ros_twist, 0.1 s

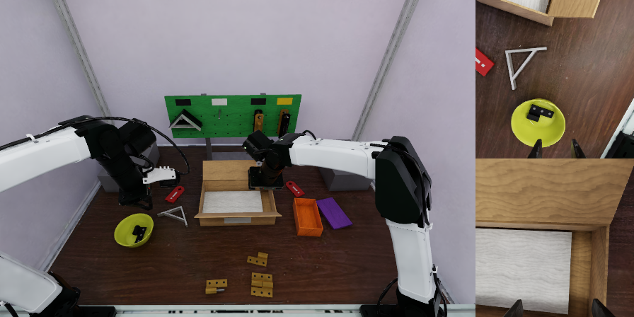R 362 -78 111, 38 12 -92, 7 -99 -10, 57. L 228 243 189, 8 -17 -98, -95 -32 -2, 24. Camera -162 2 664, 77 0 -63, 0 -100 0

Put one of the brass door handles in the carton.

right_twist: {linear: {x: 0.029, y: -0.021, z: -0.009}, angular: {x: -0.11, y: -0.48, z: -0.03}}
right_gripper: {position: 0.052}
left_twist: {linear: {x: 0.000, y: 0.000, z: 0.000}, angular: {x: 0.00, y: 0.00, z: 0.00}}
left_gripper: {position: 0.024}
